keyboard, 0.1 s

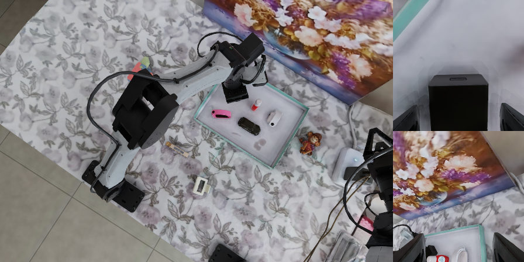R 403 520 80, 13 42 90, 65 65 -40, 58. L 125 741 288, 25 97 5, 20 0 -98, 69. Camera 769, -1 98 19, 100 1 0

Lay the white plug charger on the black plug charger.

R> x1 L> a2 r12 s1 x1
